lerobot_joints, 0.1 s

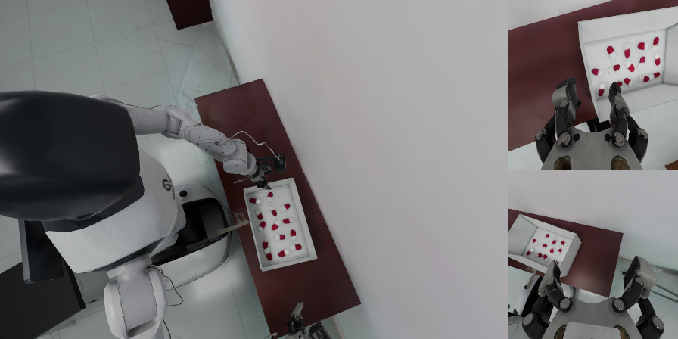R joints -110 -36 142 -110 -14 -21 65, 400 -490 313, 77 23 -60, 26 -96 -4, 120. L joints 48 -76 -40 -102 56 39 -78, 440 -6 160, 43 -29 -86, -29 -94 17, 55. Camera 305 -214 1112, 10 28 -96, 94 -34 0
{"right_j1.pos": -109.9, "right_j2.pos": -35.9, "right_j3.pos": 141.9, "right_j4.pos": -110.5, "right_j5.pos": -13.7, "right_j6.pos": -21.3, "right_j7.pos": 65.5, "right_grip.pos": 100, "left_j1.pos": 48.2, "left_j2.pos": -75.6, "left_j3.pos": -40.1, "left_j4.pos": -102.3, "left_j5.pos": 55.9, "left_j6.pos": 39.2, "left_j7.pos": -77.6, "left_grip.pos": 46}

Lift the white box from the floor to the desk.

{"right_j1.pos": -109.9, "right_j2.pos": -35.9, "right_j3.pos": 141.9, "right_j4.pos": -110.5, "right_j5.pos": -13.6, "right_j6.pos": -21.3, "right_j7.pos": 65.5, "right_grip.pos": 100, "left_j1.pos": 48.0, "left_j2.pos": -75.9, "left_j3.pos": -39.7, "left_j4.pos": -102.0, "left_j5.pos": 56.1, "left_j6.pos": 39.4, "left_j7.pos": -77.6, "left_grip.pos": 43}
